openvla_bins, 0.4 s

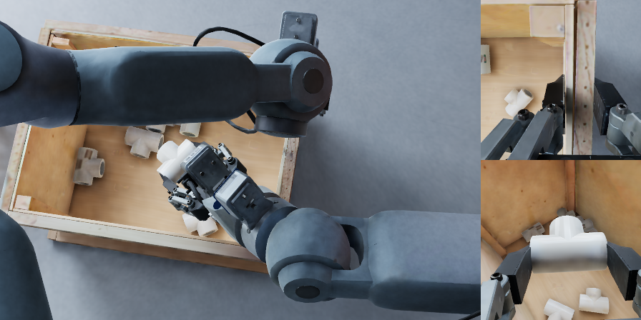R -87 2 1067, -55 -36 76, 68 -72 15, 60. L 86 -85 1120, 12 0 99, 98 13 -11, 20. Camera 1330, 0 -22 -98

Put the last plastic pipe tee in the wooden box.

122 127 165 120 139 127 47 135 132 138 130 122 130 0
